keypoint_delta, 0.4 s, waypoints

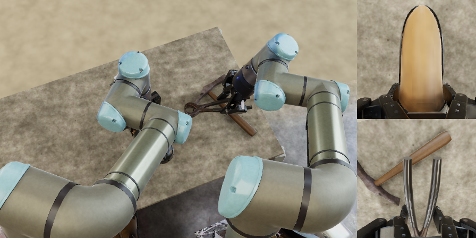R 133 1332 696, -42 90 -6, 14 0 -99, 42. L -115 1364 655, -1 100 -1, 80 1 60, 69. Camera 1461, 0 90 44, 100 0 0

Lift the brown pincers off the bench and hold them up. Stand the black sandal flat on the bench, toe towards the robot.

R507500504505500456495500537 L530521511476499464526501540
